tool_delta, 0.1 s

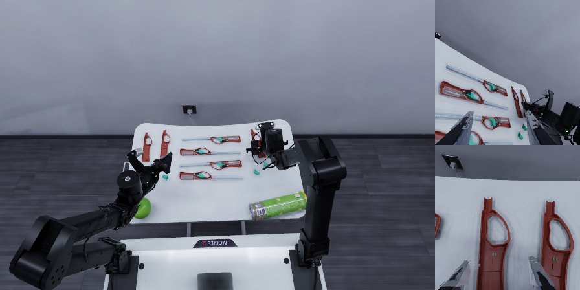R 185 952 560, -13 70 71, 98 0 19, 55. L -185 797 406, 43 24 87, 62 -78 -9, 47. Camera 996, -1 87 50, 100 1 0

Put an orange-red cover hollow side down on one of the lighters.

R500497503501499499499 L502506502498501499499
